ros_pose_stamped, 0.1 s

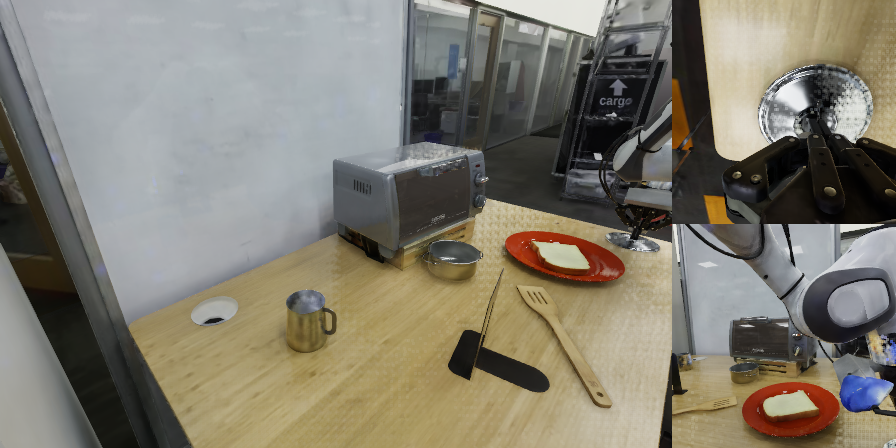R 395 -607 26, 4 -22 -97, 98 19 0, 4. Camera 299 564 444, 70 -58 -41, -64 -77 -1
pose: {position: {x: 0.3951, y: -0.6073, z: 0.0261}, orientation: {x: 0.634, y: 0.765, z: -0.072, w: 0.088}}
gripper: {position: 0.0045}

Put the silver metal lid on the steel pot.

pose: {position: {x: 0.3938, y: -0.6055, z: 0.0299}, orientation: {x: 0.634, y: 0.765, z: -0.070, w: 0.085}}
gripper: {position: 0.0004}
